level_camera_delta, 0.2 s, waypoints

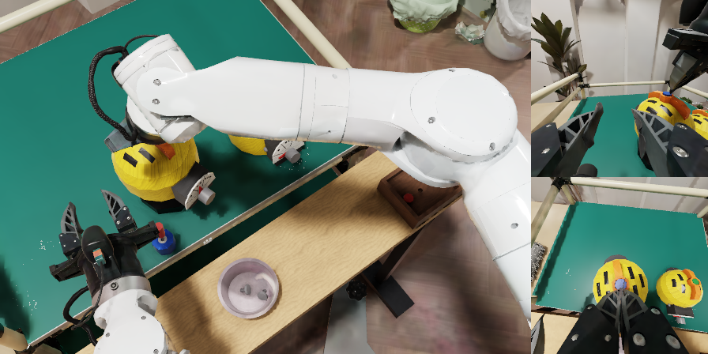R -185 714 430, -30 89 34, 76 0 65, 0. L -257 728 304, -43 21 88, 90 1 44, 44. Camera 964, 0 90 43, 100 0 0

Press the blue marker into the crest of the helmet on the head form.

R500504502501501500500 L501500500500500500501
